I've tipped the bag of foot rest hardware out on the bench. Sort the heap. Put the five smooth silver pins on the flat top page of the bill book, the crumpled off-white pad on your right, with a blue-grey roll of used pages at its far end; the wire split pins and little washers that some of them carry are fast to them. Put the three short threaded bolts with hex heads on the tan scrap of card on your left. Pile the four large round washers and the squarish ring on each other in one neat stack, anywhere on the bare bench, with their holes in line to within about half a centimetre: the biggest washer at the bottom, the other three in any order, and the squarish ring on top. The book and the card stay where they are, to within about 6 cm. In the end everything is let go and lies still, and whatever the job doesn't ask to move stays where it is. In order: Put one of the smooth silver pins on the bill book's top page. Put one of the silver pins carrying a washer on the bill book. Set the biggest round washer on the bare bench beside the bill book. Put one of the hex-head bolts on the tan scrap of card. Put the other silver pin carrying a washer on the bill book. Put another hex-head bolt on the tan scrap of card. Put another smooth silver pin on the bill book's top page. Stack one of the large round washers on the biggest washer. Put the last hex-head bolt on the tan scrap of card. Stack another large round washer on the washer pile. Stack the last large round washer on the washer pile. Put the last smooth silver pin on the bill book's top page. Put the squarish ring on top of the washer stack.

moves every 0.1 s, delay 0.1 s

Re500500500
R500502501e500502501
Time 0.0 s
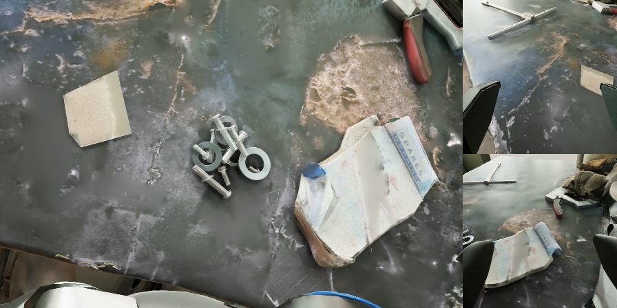C566 R646624231479527594598506520082e623633172 L484645280571529564569492428082e477650217

R501505502500499501500e501504501
R501509503e502506502
R501512505500498502500e502508503
R500515507500497502500e503510504
R499518509499496503500e504511506
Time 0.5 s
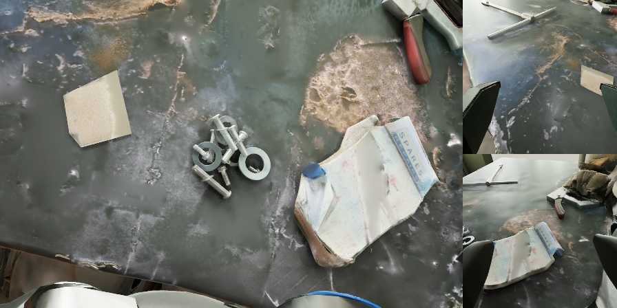C566 R646627233476525594597508522082e624636174 L484645280571529564569492428082e477650217

R498520511499495503500e504513507
R497522514499494503500e504514509
R494524517499493503500e505515510
R491525520499492502500e505516512
R488526523499490502500e505517514
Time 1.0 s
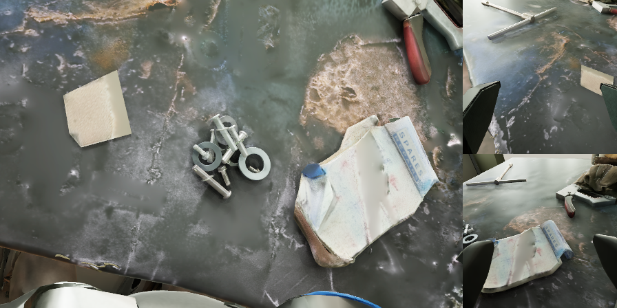C566 R644636239467522592594513531082e626642178 L484645280571529564569492428082e477650217

R485526526499488501500e506516517
R481526529498487501500e506516520
R477525531498485500500e506515522
R472523533499483499500e506514525
R468521534499481497500e506513527
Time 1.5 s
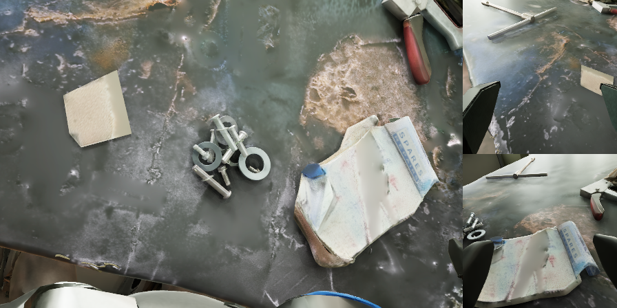C566 R636645251449521584586515548082e628649187 L484645280571529564569492428082e477650217

R463518535500480496500e505512529
R458516534500479494500e505509531
R454514533500477493500e504507532
R451511532501476490500e503504534
R449509529502475489500e503501536
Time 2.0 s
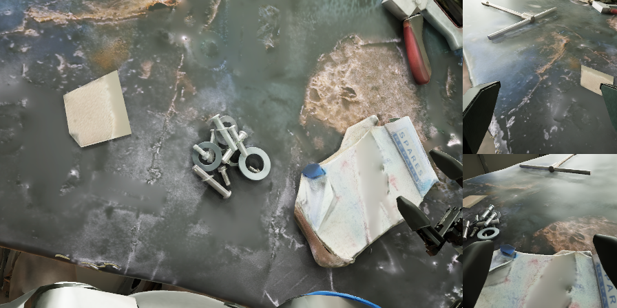C566 R618651265427523565568508573082e630653200 L484645280571529564569492428082e477650217

R447507525502475487500e501499535
R446506521503475485500e500496536
R446505517504475483500e499492536
R447505513505474482500e498489535
R449504509506474480500e497486535
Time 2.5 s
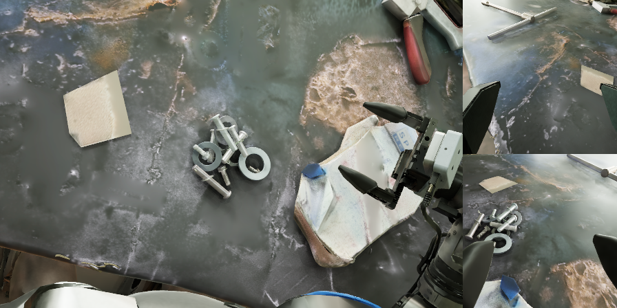C566 R596653273415537536536492593082e630651216 L484645280571529564569492428082e477650217

R452505506506475479500e495484533
R455506502507476478500e494482531
R460507500507477477500e493480529
R464507498508478477500e492479527
R470508497508479477500e492477525
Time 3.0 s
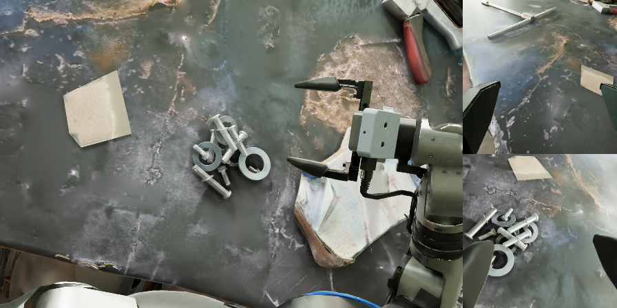C566 R579655274421561512497477597082e627644229 L484645280571529564569492428082e477650217

R475508496508481477500e491476521
R480508497508482477500e491476519
R484508497508483477500e490476517
R489508497508485478500e490477515
R493507498508486479500e491478512
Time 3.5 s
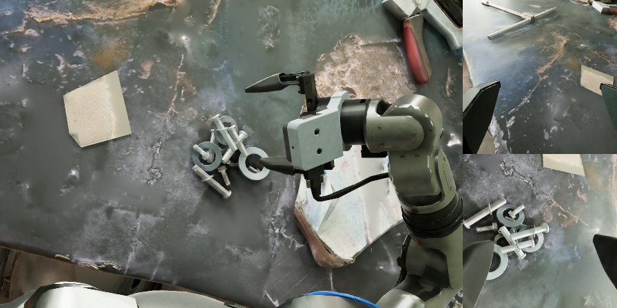C566 R572659273444583502464473589082e623634237 L484645280571529564569492428082e477650217

R496506499508488480500e491479510
R498504500507489482500e491479508
R500503500507490484500e492481506
R501501501506492486500e493483505
R501500502506493488500e493486504
